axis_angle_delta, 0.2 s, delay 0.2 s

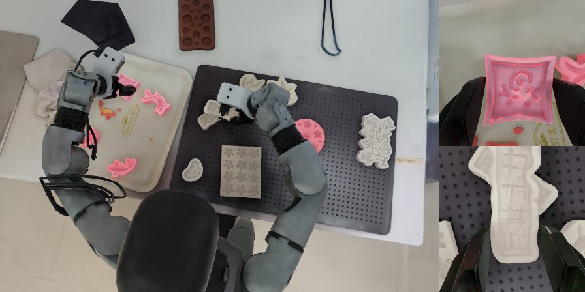R 356 -27 64, 2 44 -90, 99 -11 -3, 38. L 378 288 56, 46 -18 -87, -33 -95 2, 58. Camera 107 -36 774, 21 4 -98, 21 -98 0

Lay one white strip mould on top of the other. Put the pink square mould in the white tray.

right position: 0.6 2.4 -1.0; rotation: -0.08 -0.07 0.99 8.3; gripper: 2.0
left position: -0.2 1.4 -2.1; rotation: 0.48 0.16 0.87 2.1; gripper: 3.9
